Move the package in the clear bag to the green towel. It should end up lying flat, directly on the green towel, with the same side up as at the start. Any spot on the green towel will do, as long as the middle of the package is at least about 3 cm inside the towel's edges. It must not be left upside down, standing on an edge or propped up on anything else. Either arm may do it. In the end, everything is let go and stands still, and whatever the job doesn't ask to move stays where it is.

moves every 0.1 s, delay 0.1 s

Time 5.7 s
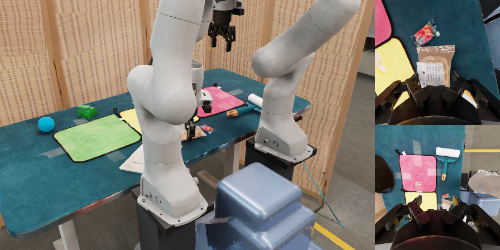C528 R533601588500600499557499418085e601516491 L496674539493597524527525407085e504519482

hold
hold
hold
hold
hold
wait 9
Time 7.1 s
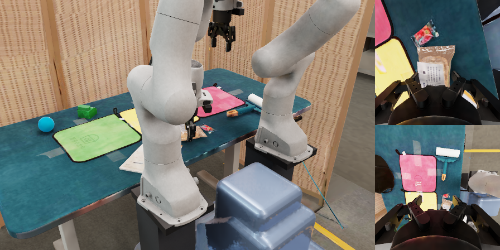C528 R533601588500600499557499418085e601516491 L496674538493597524528525407085e504519482

hold
hold
L499500501500500501460
L500500501500500501460
L500500500500500501460
L499501499499500501460
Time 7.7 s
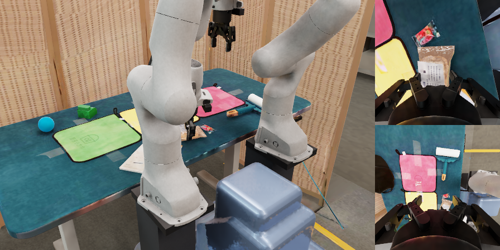C528 R533601588500600499557499418085e601516491 L496673538493597524528525407074e503519482

L500501499500500501460
L500500500500500501460
L500494500
L499489500
L499477500
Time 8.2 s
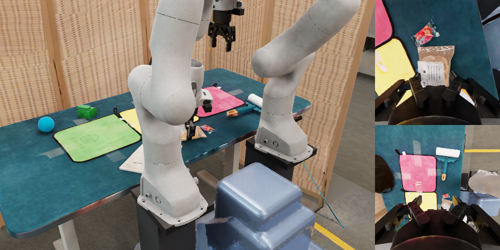C528 R533601588500600499557499418085e601516491 L496673538492597524527525407074e503518480

L501466500
L498463498
L496465495499501496490e452476456
L493473493498501496490e454481466
L490480494498501496490e458486474
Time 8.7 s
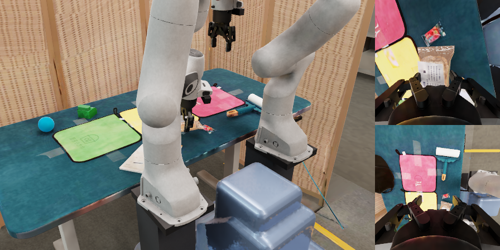C528 R533601588500600499557499418085e601516491 L493663540489596526528528408074e499513469

L492486495498502496490e466490483
L495491497498502497490e474493490
L498495498499502498490
L501498500500502498490
L501498503
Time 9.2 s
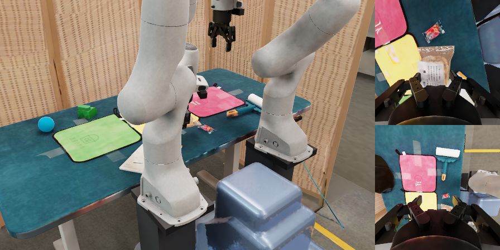C528 R533601588500600499557499418085e601516491 L491659538491597523529525408074e491510463

L501498504
L501498505
L501498506
L501498506
L500498506
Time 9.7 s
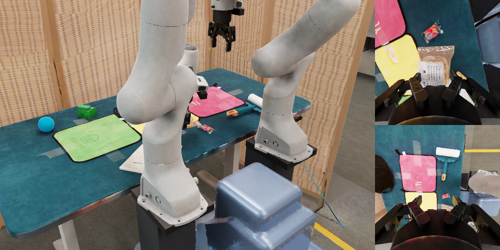C528 R533601588500600499557499418085e601516491 L491659537492597523529524407074e490509463

L500498506
L500498505
L501499503
hold
hold
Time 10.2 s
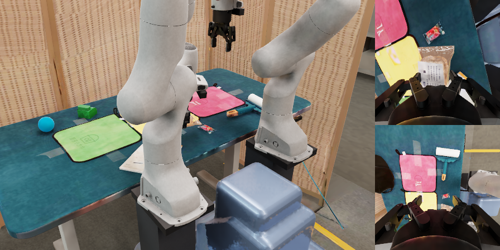C528 R533601588500600499557499418085e601516491 L491659538493597524528525407074e489509463

hold
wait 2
L492498500
L485496500
L469494501
L458494499
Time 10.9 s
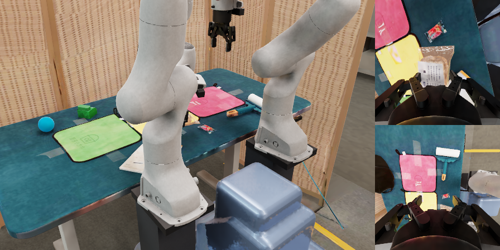C528 R533601588500600499557499418085e601516491 L488658540493597525528526408073e488509463

L441496497
L429498497
L421500497
L418502499
L419502503
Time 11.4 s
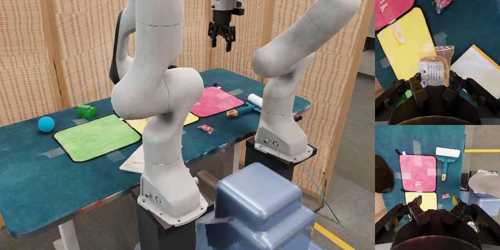C528 R533601588500600499557499418085e601516491 L461656539492597525528526408073e478509462

L419502508
L421505510
L420508512
L424517512499502498490e489517555
L425526512500502498490e483522562
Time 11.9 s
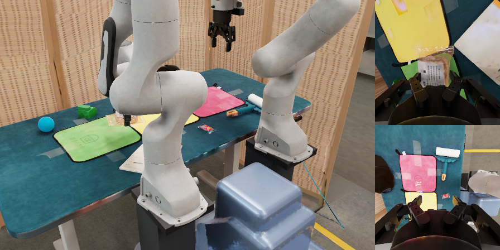C528 R533601588500600499557499418085e601516491 L433656539490597524529526408073e470510467

L440535512500502498490e479526565
L456542512e475530565
L475542513e477528556
L492538515
L502529516501500497490
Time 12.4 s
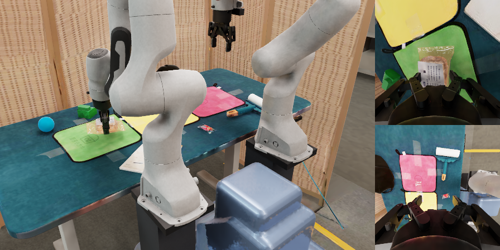C528 R533601588500600499557499418085e601516491 L414666538491597523527524407073e465516483

L505520516
L505510514
L504503513
L504501511
L505501510
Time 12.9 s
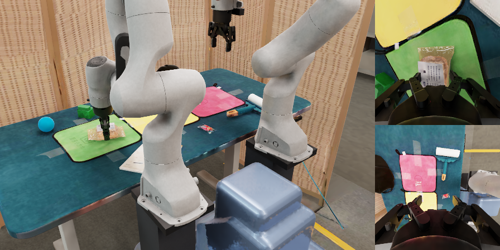C528 R533601588500600499557499418085e601516491 L414673540492597523527524407073e461521490

L505501509
L505501509
L505501508
L504500506
L503500503
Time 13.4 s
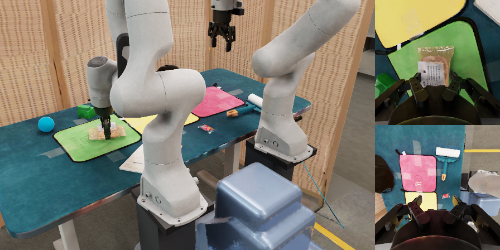C528 R533601588500600499557499418085e601516491 L415673542493597524528525407073e461521491

hold
hold
hold
L501499500500501500514
L501499499500501500512
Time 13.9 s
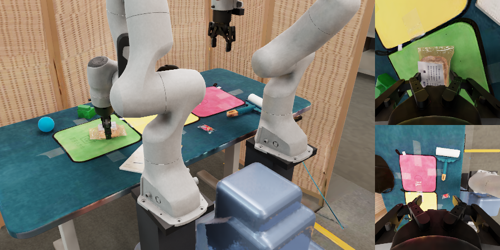C528 R533601588500600499557499418085e601516491 L415673542493597524528525407073e461522491

L502494498500501500512
L502488497500500500506
L503475493
L503462489
L506449485
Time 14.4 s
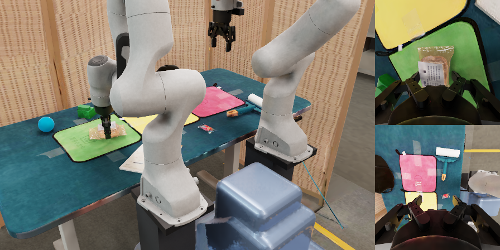C528 R533601588500600499557499418085e601516491 L414671543492597523526524407085e462520489

L511441482
L515443481502498497500
L519448480502498496500
L519459481502497496500
L518469483502497497500
